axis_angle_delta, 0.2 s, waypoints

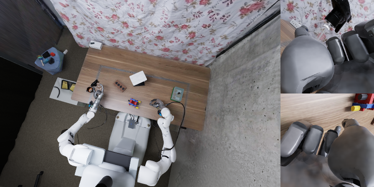R 476 -145 100, -22 74 -63, -69 34 64, 10, tips -23 -160 231, -22 -177 230, 0 -139 141, 17 -145 132, 34 -150 121. L 505 428 122, 73 61 30, 59 -79 19, 59, tips -48 135 236, -48 208 235, -8 139 139, 10 147 132, 30 150 125. Camera 310 -83 1305, 19 5 -98, 25 -97 0

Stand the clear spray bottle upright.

right position: 0.0 0.0 0.0; rotation: -0.98 0.14 0.15 0.1; gripper: 1.0; thumb: 0.0 0.0 0.0; index: 0.0 0.0 0.0; middle: 0.0 0.0 0.0
left position: -1.7 -0.8 -0.3; rotation: -0.01 0.03 -1.00 3.5; gripper: 1.5; middle: 0.0 0.0 0.0
